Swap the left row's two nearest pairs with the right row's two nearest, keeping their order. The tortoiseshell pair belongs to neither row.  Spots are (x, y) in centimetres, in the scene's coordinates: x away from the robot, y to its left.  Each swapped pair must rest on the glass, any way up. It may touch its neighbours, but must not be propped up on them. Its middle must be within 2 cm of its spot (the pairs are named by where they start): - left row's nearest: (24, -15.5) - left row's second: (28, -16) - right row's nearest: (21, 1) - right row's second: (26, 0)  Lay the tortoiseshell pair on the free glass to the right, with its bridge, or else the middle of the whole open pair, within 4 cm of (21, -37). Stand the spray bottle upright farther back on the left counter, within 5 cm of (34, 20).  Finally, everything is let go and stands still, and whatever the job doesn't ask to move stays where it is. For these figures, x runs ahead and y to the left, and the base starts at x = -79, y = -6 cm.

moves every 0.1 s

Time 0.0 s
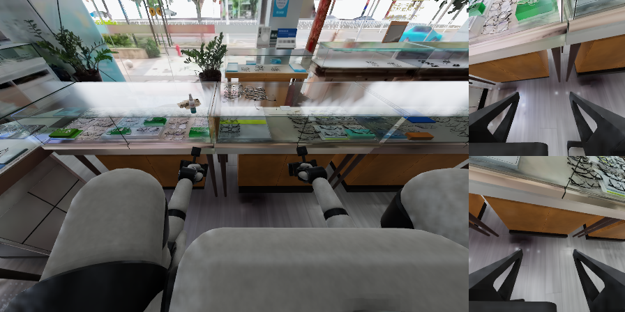C546 R588661383515565574598478500089e575608266 L446662383488565575597522496089e454609265

R496495498499497500500 L502494498499503501500
R492488497498494499500 L502486496497506502500
R485477494496488498500 L504474492495511503500
R480471491495485498500 L504468488493514505500
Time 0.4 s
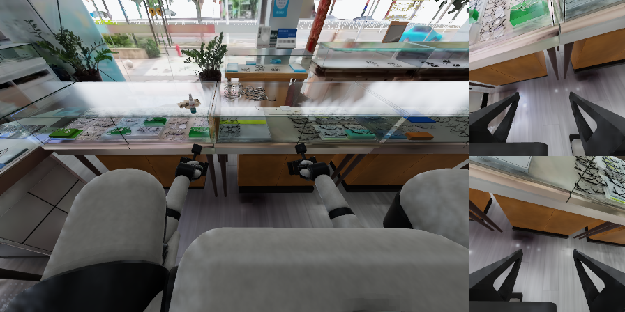C546 R585656382510568573597477508089e578607264 L448657382493568573596523488089e450608264

R480466489494483498500 L505463487492516506500
R479467487493482497500 L506463486491516506500
R478465488494482497500 L505457488492517506500
R478461490495482497500 L505457488492517506500
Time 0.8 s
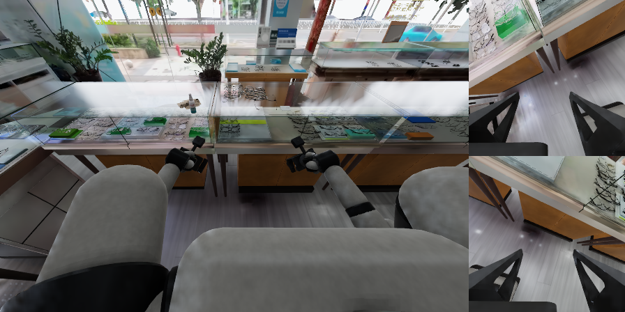C546 R575642376494575566590476536089e591600263 L452640375506577563588526459089e434597264

R478463489494482497500 L504458487492517506500
R479464488493482497500 L505459487492517506500
R479463488493482497500 L505458487492517507500
R479462489494482496500 L505457487492517507500
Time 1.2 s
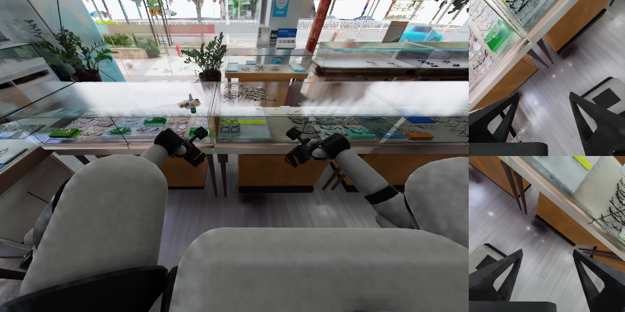C546 R566627372481581555578478559089e602588268 L456625369515585550572525436089e421580268

R479462489494482497500 L504457487492516507500
R479462488494482497500 L503457488492516507500
R480462488494482497500 L504456488492516506500
R479462487494482497500 L504455488493517506500
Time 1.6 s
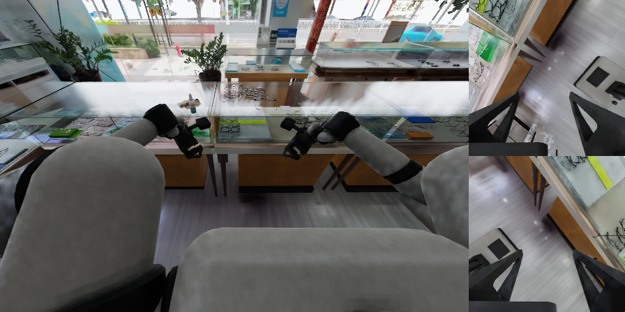C546 R557613367471587541560483578089e608572274 L459610363518592534554520418089e414559272

R479461488494482497500 L506454489494517506500
R478461488494482497500 L506455488493517506500
R478461489495482497500 L505454489494517506500
R481462490495482497500 L504454490494517506500
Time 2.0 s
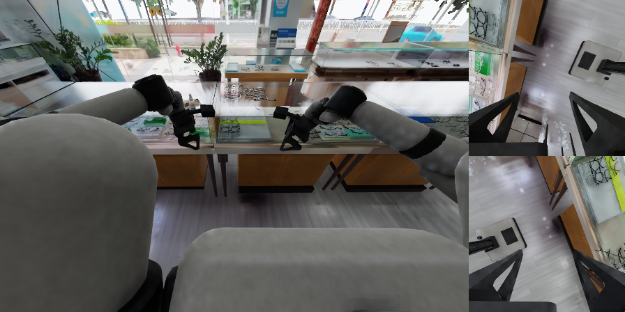C546 R548600362465590526540489591089e610557279 L463595358520596520532513406089e413543273

R482462490495483497500 L504456489493516506500
R483462491495483496500 L506457488493516505500e506464499
R483466492496484497500e492466510 L506460490494515505500e507467499
R483469493496485498500 L505461491495514505500
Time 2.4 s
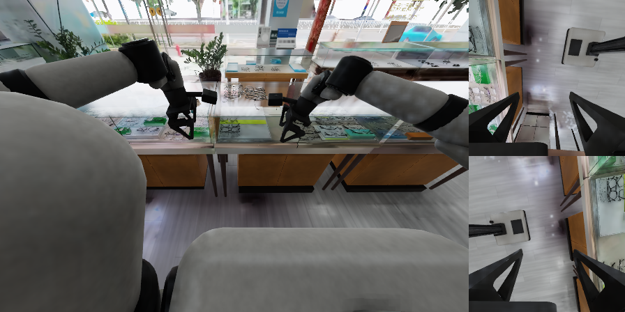C546 R541585358465593508515497599089e608542284 L464578352515599503507502400089e415528273

R487478493496490498500 L505472494497510503500
R491486495498493499500 L505484496498506502500
R496495497499496499500 L503493498499503501500e504489499
L502499499e503491498
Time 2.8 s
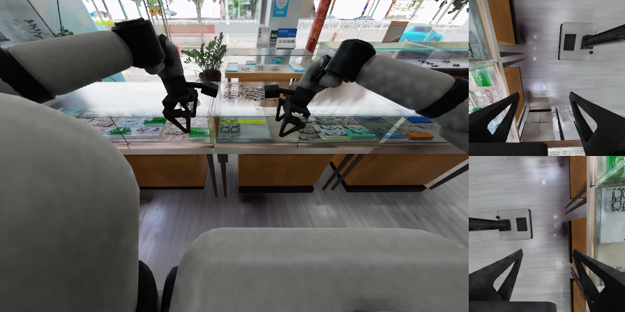C546 R538580356465594503507499600089e606537285 L464573350512599498500498400089e416524273

R500502499 L501496502
L501495502
L501497502
L501498502
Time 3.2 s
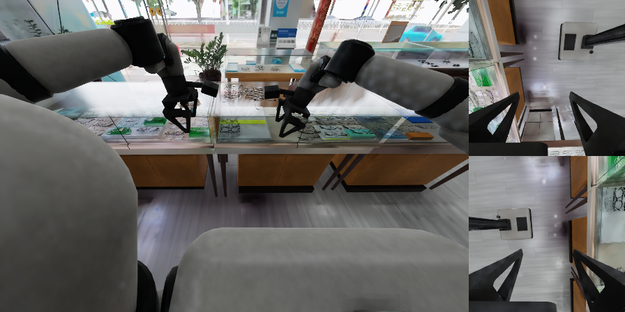C546 R538580356466594503507500600089e606537285 L465572350512599498500498400089e417523273

L501498502
L501498501
L501498501
hold
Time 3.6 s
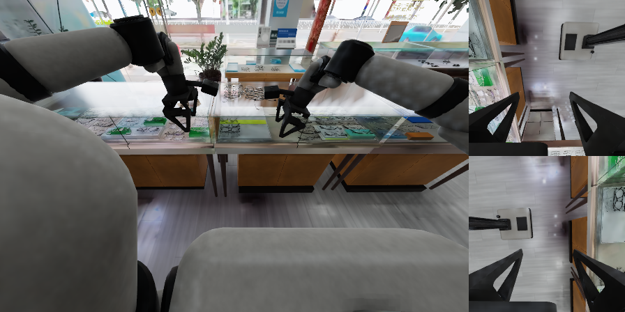C546 R538580356466594502507500600089e606537285 L465572351512599499500499400089e417523273

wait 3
B505500499
B510500499
B515499500
B518499500
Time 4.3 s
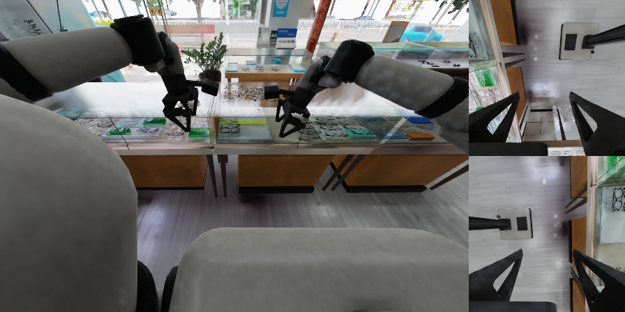C546 R538580356466594502506500600089e606537285 L465572351512599499500499400089e417523273

B519499500
B519499500
B519499500
B519499500
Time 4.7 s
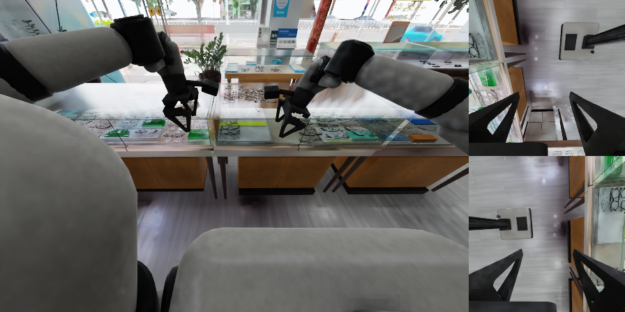C545 R538578355466594502506500600089e607534285 L465569349512599499500499400089e418521271

B519499500
B519499500
B519499500
B519499500
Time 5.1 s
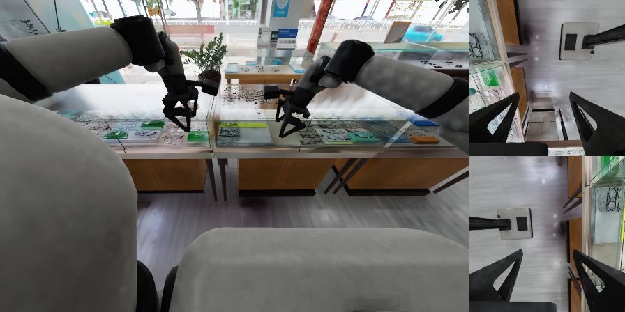C546 R539575359466594502506500600089e607532288 L466567353512599499500499400089e418518275

B519499500
B519498500
B519498500
B519498500
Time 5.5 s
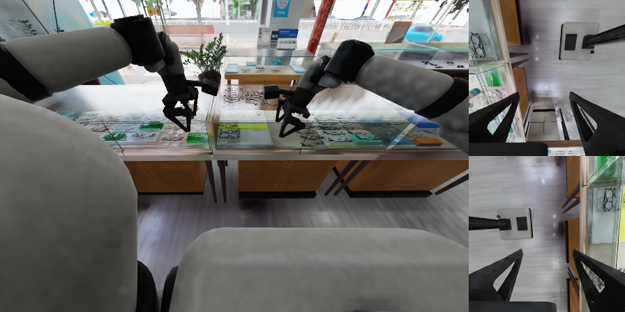C545 R540572357466594502505500600089e608529287 L467564351512599499501499400089e420515272

B519499500
B520499500
B520499500
B520499500
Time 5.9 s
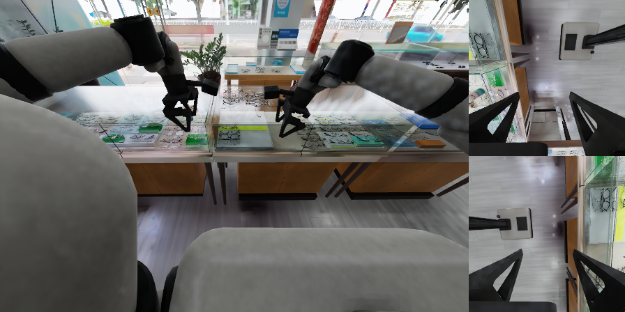C546 R537576358466594502506500600089e606533288 L464568353512599499500499400089e417519274

B519499500
B519499500
B519499500
B519498500
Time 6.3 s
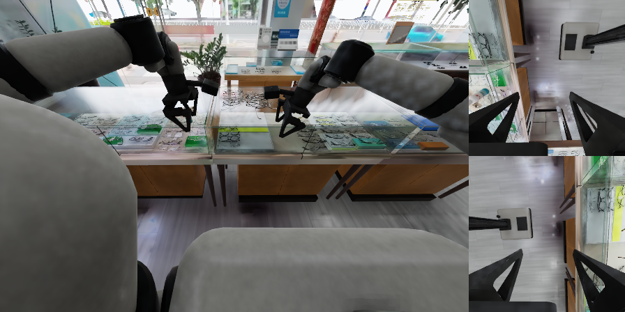C546 R538578357466594502506500600089e607535286 L465570351512599499500499400089e418521273

B519498500
B519498500
B519499500
B519499500
